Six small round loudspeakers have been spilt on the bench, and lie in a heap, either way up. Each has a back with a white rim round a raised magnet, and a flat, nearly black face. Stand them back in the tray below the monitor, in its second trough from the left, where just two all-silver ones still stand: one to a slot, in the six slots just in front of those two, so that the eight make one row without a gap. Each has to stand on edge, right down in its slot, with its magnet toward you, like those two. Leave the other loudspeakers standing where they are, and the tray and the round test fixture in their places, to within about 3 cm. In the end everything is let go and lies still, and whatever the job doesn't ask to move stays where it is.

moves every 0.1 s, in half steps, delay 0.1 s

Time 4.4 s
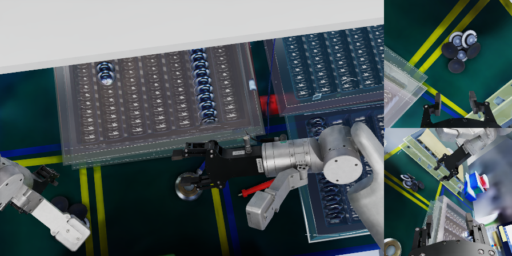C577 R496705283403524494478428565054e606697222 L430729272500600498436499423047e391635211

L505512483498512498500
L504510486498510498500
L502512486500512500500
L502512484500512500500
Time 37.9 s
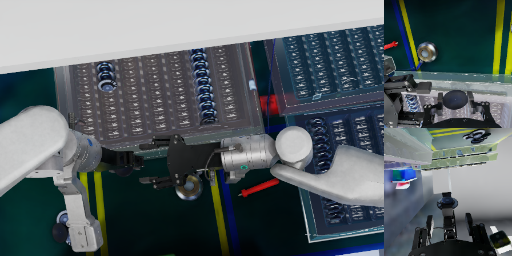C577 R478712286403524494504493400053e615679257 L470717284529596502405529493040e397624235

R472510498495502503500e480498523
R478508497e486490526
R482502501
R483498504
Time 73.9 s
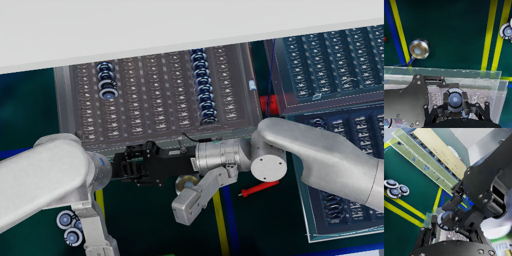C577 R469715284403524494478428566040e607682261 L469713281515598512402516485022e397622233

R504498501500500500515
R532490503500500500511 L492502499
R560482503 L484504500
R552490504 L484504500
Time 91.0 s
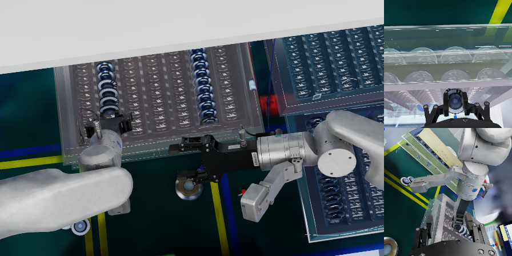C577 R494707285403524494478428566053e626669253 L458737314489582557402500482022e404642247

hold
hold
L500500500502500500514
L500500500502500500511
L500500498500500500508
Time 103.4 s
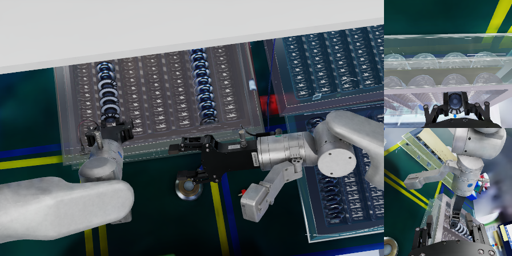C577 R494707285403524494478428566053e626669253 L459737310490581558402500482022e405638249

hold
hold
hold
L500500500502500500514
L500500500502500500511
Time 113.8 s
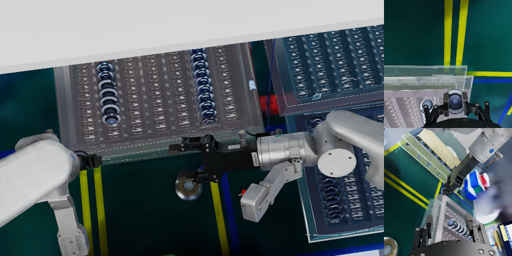C577 R494707285403524494478428566053e626669253 L448725288495598520402499480021e395628230

L537508552526504504490
L534510546520504503490
L519506523510502501490
L513504520510500501490
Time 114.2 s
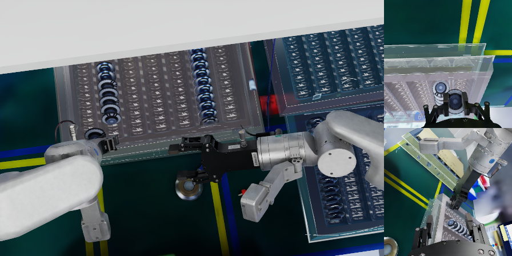C577 R494707285403524494478428566053e626669253 L454726298493593536402500482021e398630238

L514504526512500502490
L517508523510502501490
L511506520508502501490
L510504516506500501490
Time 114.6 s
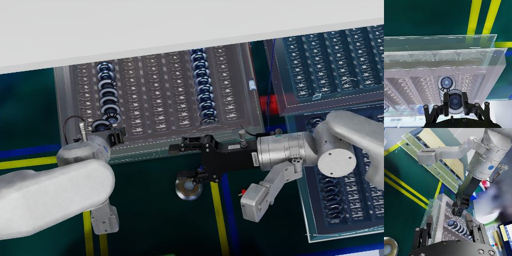C577 R494707285403524494478428566053e626669253 L457727303493590543401500483021e400631241

L508502515506500501490
L506502513506500503490
L506502511
L506502511504500501490
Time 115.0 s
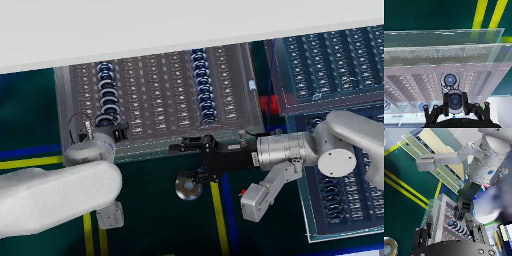C577 R494707285403524494478428566053e626669253 L458727306492588547401500483021e401632244

L506502513506500501490
L505502507
hold
hold
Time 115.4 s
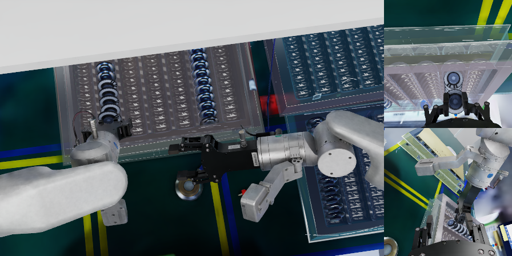C577 R494707285403524494478428566053e626669253 L460728307491587549401500483021e402633246

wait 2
L498514498510500501490
L499526494518500503490
L503534480514500502490
L504524484510500501490
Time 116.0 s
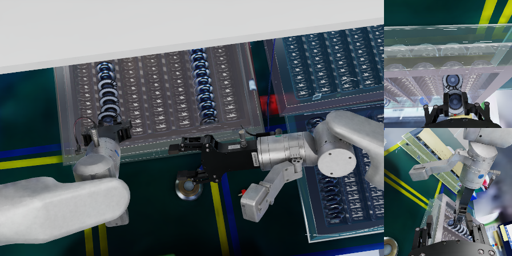C577 R494707285403524494478428566053e626669253 L459730308490582557402500482021e402635246

L504520488506500501490
L501518492506500501490
L501516492
L501514494504500501490
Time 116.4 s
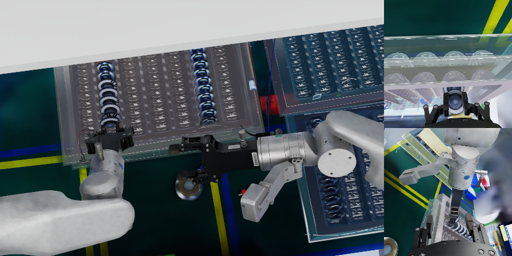C577 R494707285403524494478428566053e626669253 L459734306489578562402500482021e403639247

L500512498
L499516494504500503490
L500510498e501520496
L501508496e497516493
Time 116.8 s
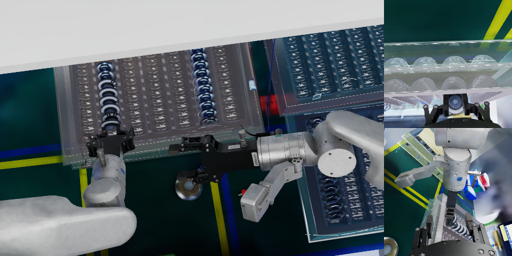C577 R494707285403524494478428566053e626669253 L460736306488576564402500483021e404641247

hold
hold
hold
L498500500502500500540
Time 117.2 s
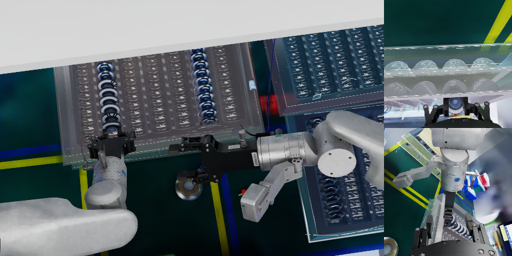C577 R494707285403524494478428566053e626669253 L460737305488576564402500483021e404642247

L500500500502500500540
L498502498500498500540
L500500500500500498521
L502500500500500498509
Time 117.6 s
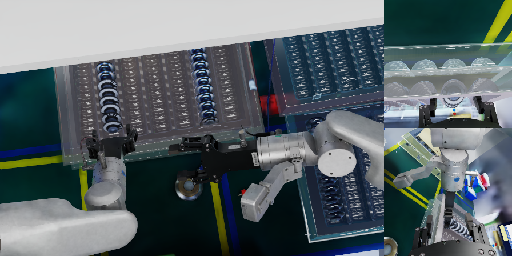C577 R494707285403524494478428566053e626669253 L460737305488575565402500482065e404643247

hold
hold
hold
hold
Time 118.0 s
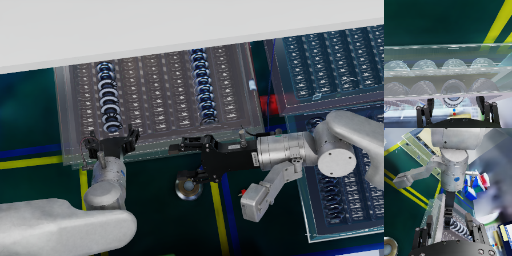C577 R494707285403524494478428566053e626669253 L459737305488575565402500482070e403642246

L502484498484500498500
L502466498468502495500
L500434512469502493500
L498422512469500493500
L498418514469500493500
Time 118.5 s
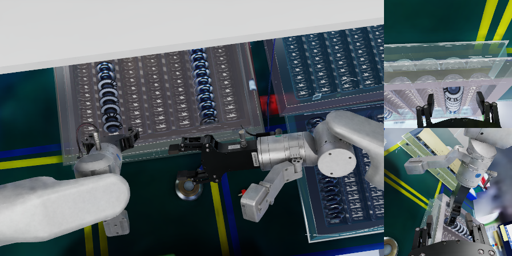C577 R494707285403524494478428566053e626669253 L460731302492589544401499483070e402635245

L496420516470500496500
L495450517486500498500
L498480516
hold
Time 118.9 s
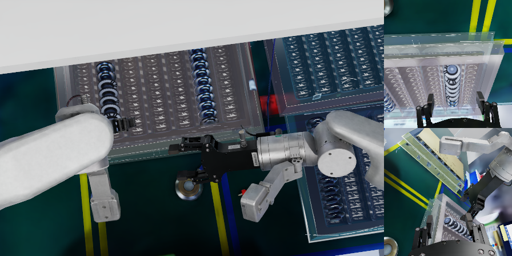C577 R494707285403524494478428566053e626669253 L460719304495596529401500483070e402628245

hold
hold
hold
hold
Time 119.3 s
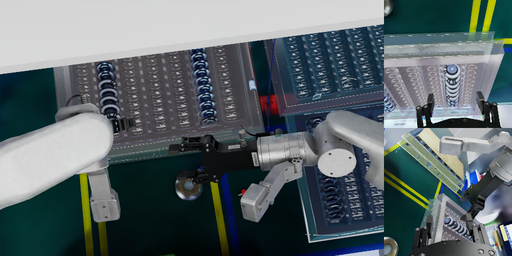C577 R494707285403524494478428566053e626669253 L460719304495596529401500484070e402628245

hold
hold
hold
hold
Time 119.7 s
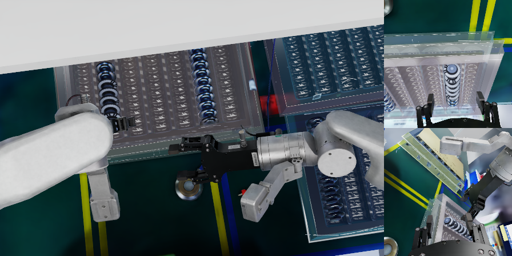C577 R494707285403524494478428566053e626669253 L460719304495596529401500484070e402627245

hold
hold
hold
hold
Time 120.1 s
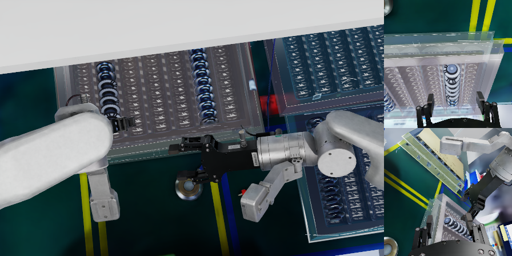C577 R494707285403524494478428566053e626669253 L460719304495596529401500484070e402627245

done
